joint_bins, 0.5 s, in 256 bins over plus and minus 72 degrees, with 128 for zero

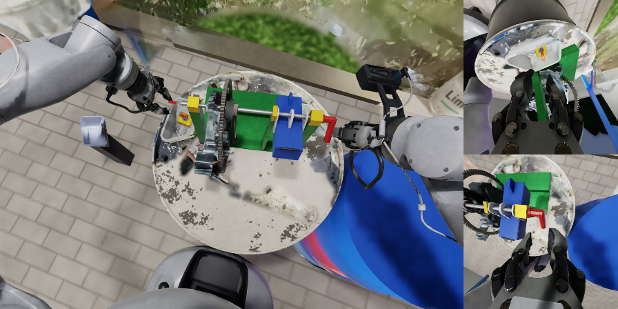R joints 17 -37 7 -99 13 34 72, 493 -173 280, 36 32 -88, 26 -94 -23, 31. L joints -27 -43 39 -75 -123 57 -8, 510 269 139, 10 -35 -93, 96 -21 18, 22. Camera 233 -4 805, 27 8 -96, 28 -96 0

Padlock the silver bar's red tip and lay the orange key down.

128 128 128 128 128 128 128 67 125 91 166 149 81 128 141 47
